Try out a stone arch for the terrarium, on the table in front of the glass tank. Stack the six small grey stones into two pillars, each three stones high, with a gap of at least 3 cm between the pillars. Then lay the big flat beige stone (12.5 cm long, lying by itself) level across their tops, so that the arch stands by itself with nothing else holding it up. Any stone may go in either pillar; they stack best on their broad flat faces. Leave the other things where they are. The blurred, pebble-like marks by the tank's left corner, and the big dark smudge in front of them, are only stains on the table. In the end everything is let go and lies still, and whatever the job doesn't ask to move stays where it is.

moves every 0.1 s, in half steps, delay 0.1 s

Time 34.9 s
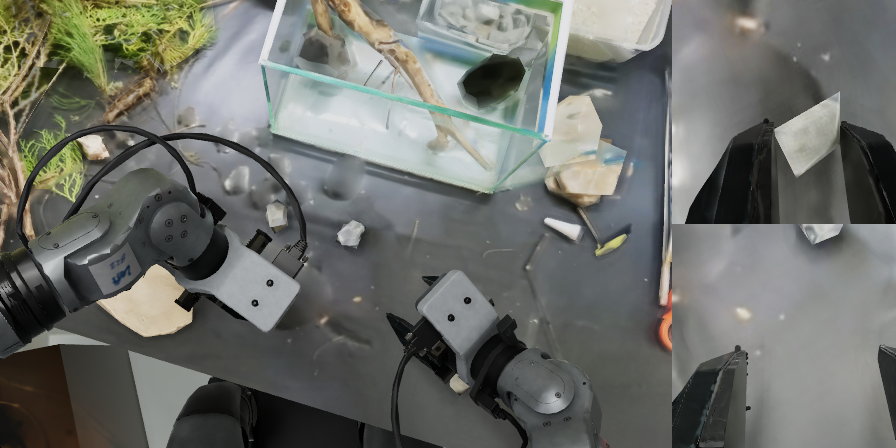C579 R530669263448567553572502569045e563636196 L495670263547582467444498417021e438620248

R519496475504516500500 L492484544504474498490e496502496
R519496475504516500500 L494484542504474498490
R519496475504518502500 L492484544504474500490
R517498473502518502500 L492484544502476500490
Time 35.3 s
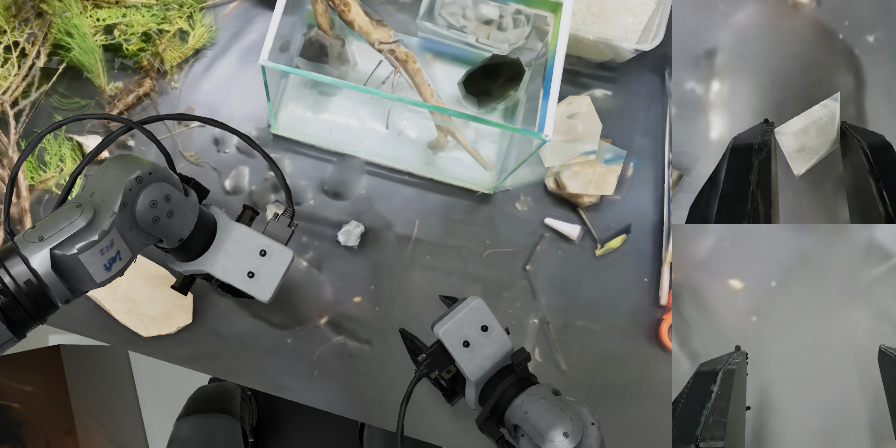C579 R533669259454566559580501560045e560634188 L494668269551582474456499410021e437620248

R517498473502518502500 L492484544502474500490
R517496475502516500500 L492484544502474500490
R511496481502510500500 L496486532504482498490
R509496484502510500500 L495486530504484498490
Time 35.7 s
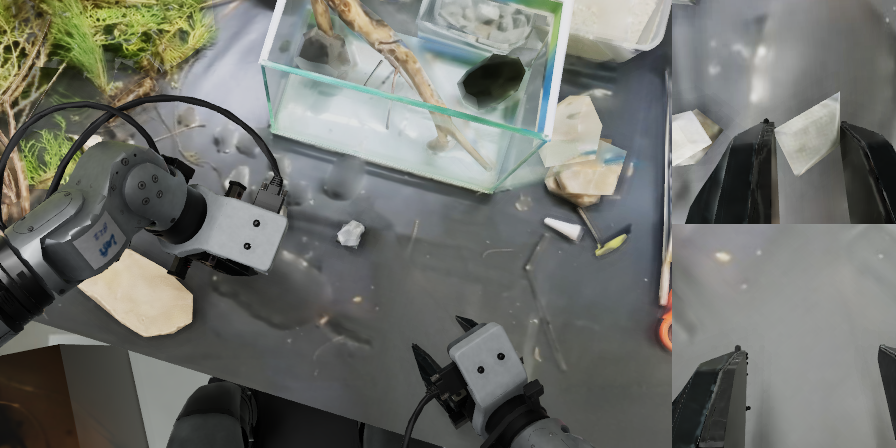C579 R536669255460565564585501552045e556630181 L493668274553582480468498405021e437619248

R509498482502510502500 L495486530504484498490
R509500478500512502500 L493488530502484500490
R509500480500510502500 L494488532502484500490
R507502480500510502500 L496488532504484498490
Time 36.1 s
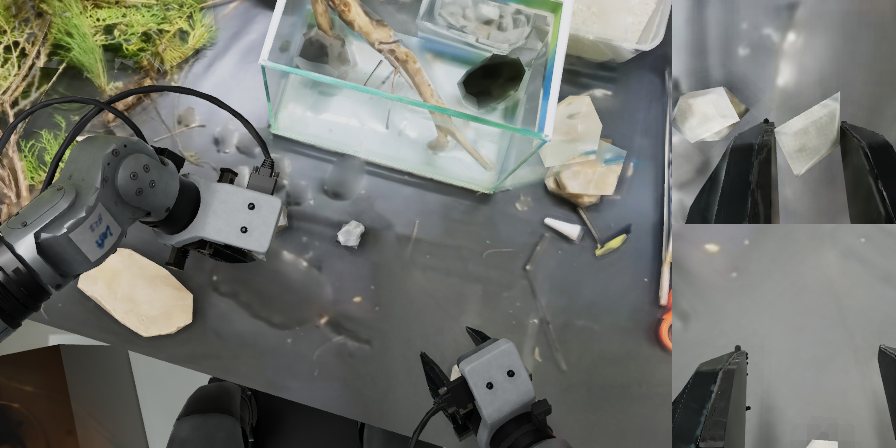C579 R538668253464564568589500546045e553627177 L492667277554582484475498403021e438619248

R509502482500510502500 L499490530504486498490
R507502482500508502500 L499490526504488498490
R505502484498508500500 L497492524502488498490
R505502482498506500500 L499490524502488498490
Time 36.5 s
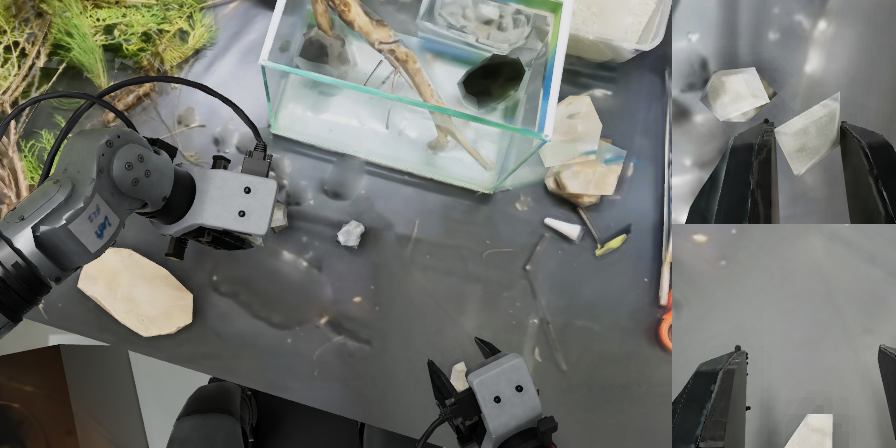C579 R540668251468563571591500542045e551625174 L491667280555582488481498402021e438619249

R503502482498506502500e497480488 L499490522502490498490
R503502484498506502500 L499490522504490498490
R501504484498506502500 L499490522504490498490
R499502484498506504500 L499490522504492498490
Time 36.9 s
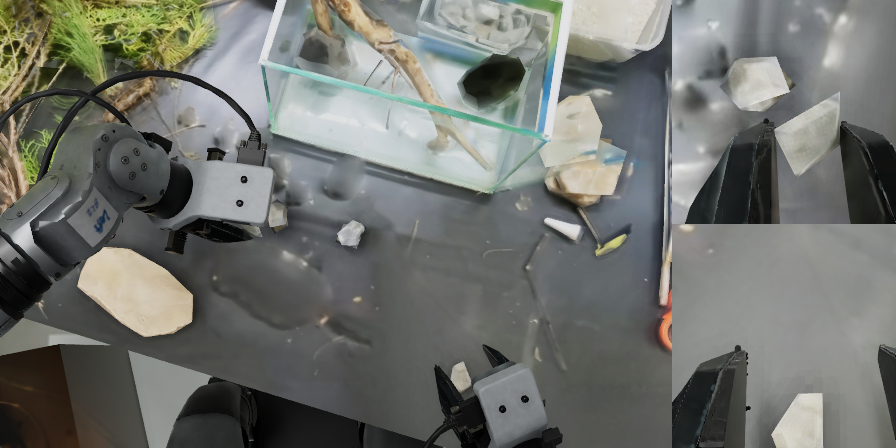C579 R542668249471563572592498538045e550623173 L491667282556582491486498401021e438619249

R497502486496504504500 L499492516502494498490
R497502486496502504500 L501490518504496498490
R499502484 L501490518
R501502482 L501492520504496498490
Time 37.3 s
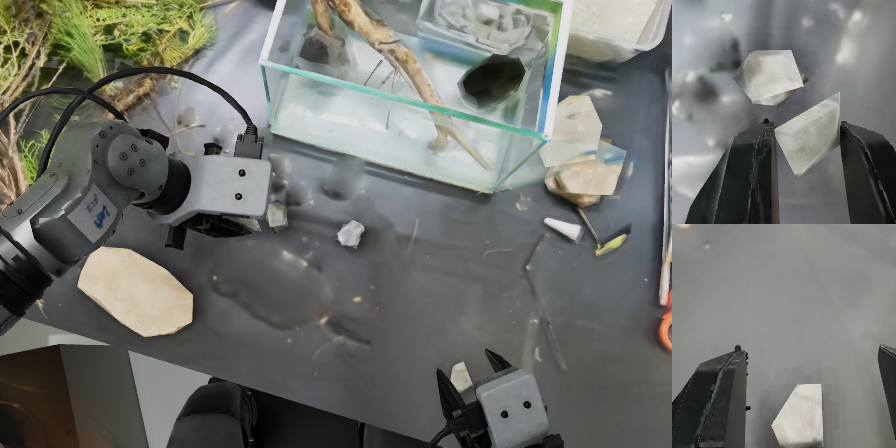C579 R542668248472563573593498537045e550622172 L490668283556582492489498401021e439620249

R501502482 L499492520
R501502482 L499492520
R501502482496502504500 L499492522504496498490
R501504484 L499492520
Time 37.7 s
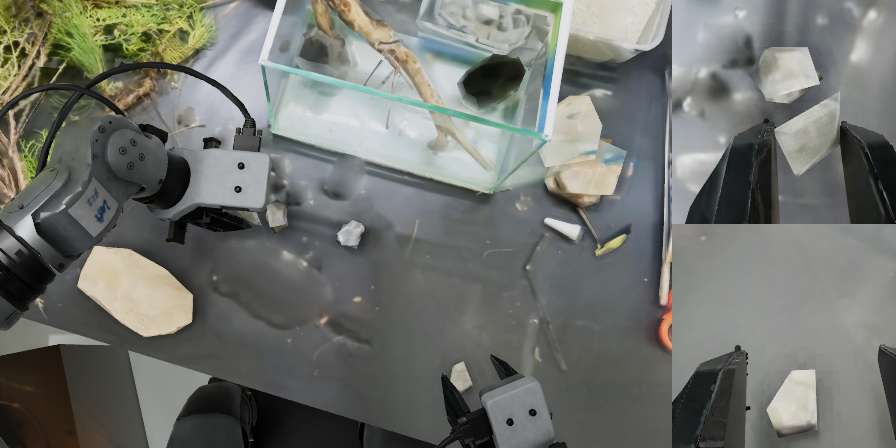C579 R543668247473563573593498536045e549620171 L490669285557582493491498400021e439620249

R499504486 L499490516
R497502488 L499488514
R496502490 L501488512
R496502490 L501488512
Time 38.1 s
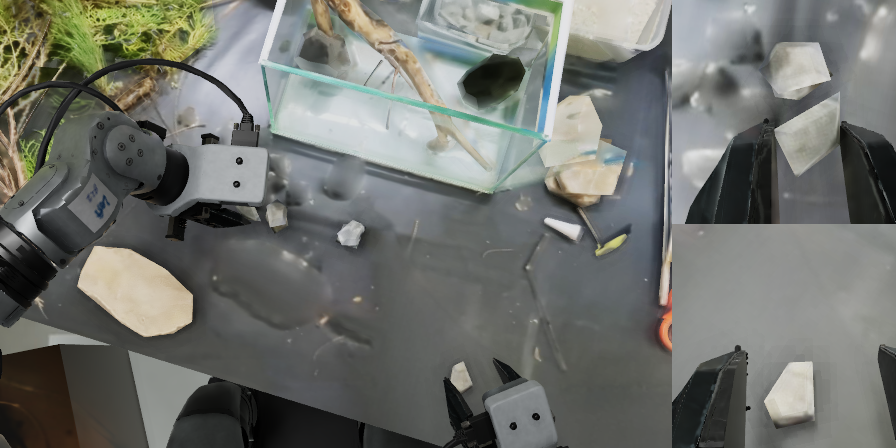C579 R544668246473563573593498536045e549620170 L490669286557582493491497400021e440620250

R496502490 L502488510
R496502492 L502492508
R496500496 L500494504
L500496502
